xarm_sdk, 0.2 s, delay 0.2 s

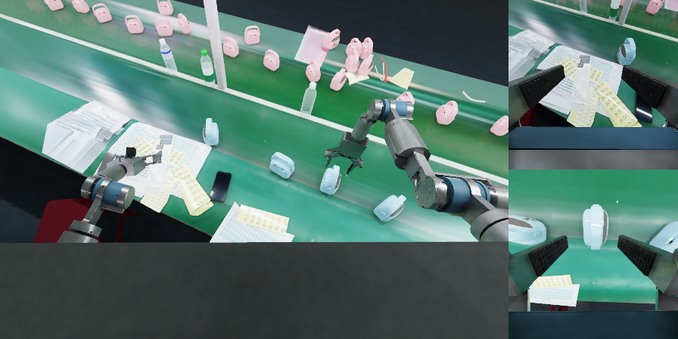R 543 -344 174, 1 0 -100, -36 -93 0, 82. L 565 409 265, 73 2 -69, 2 -100 -1, 93. Base. Camera 55 0 1054, 48 0 -88, 0 -100 0
right.set_servo_cartesian([543.3, -344.5, 173.6, -179.7, -0.3, -21.0])
right.set_gripper_position(748)
left.set_servo_cartesian([564.8, 409.3, 264.8, -179.1, -46.5, 0.6])
left.set_gripper_position(848)
base.move(0.0, 0.0, 0.0)

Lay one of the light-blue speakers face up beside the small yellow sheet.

right.set_servo_cartesian([554.8, -356.2, 136.7, -179.7, -0.8, -21.6])
right.set_gripper_position(476)
left.set_servo_cartesian([564.0, 409.1, 264.0, -179.3, -46.4, 1.0])
